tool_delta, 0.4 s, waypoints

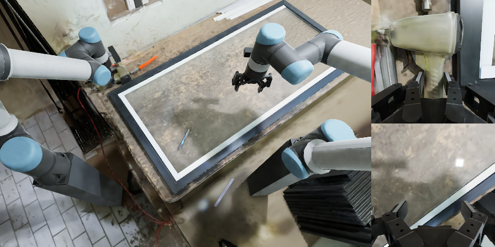R 251 754 531, 0 100 0, 100 0 -8, 85. L -401 914 716, 0 100 0, 52 0 -86, 32. Camera 958, -1 90 45, 100 1 0

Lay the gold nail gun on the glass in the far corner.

R500500500500500500501 L506535458500500500468
